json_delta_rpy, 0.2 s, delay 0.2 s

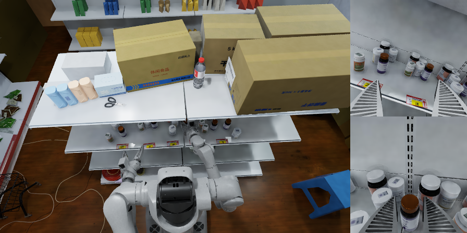R 581 -100 108, 85 15 -50, 17 -99 0, 57. L 341 259 168, 93 1 -37, 13 -94 31, 119. Camera -159 4 1304, 55 -2 -84, -5 -100 -1

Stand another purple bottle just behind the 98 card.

{"right": {"position": {"x": 2.0, "y": -0.4, "z": -1.2}, "grip": 0.48}}
